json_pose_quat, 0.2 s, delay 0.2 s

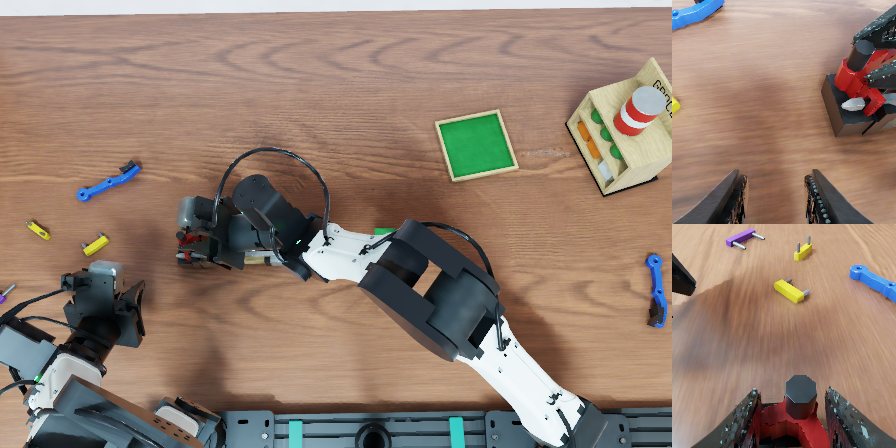R 297 297 59, 3 94 -35, 100 -4 1, 31. L 218 379 66, 81 -13 -58, -15 -99 2, 25. Camera 22 31 905, 33 3 -94, 0 -100 -4
{"right": {"position": [0.297, 0.297, 0.059], "rotation": [0.396, -0.589, -0.571, -0.413], "gripper": 0.031}, "left": {"position": [0.218, 0.379, 0.066], "rotation": [0.043, 0.885, -0.063, 0.459], "gripper": 0.025}}

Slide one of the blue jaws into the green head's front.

{"right": {"position": [0.290, 0.225, 0.105], "rotation": [0.364, -0.622, -0.551, -0.421], "gripper": 0.055}, "left": {"position": [0.218, 0.379, 0.067], "gripper": 0.026}}
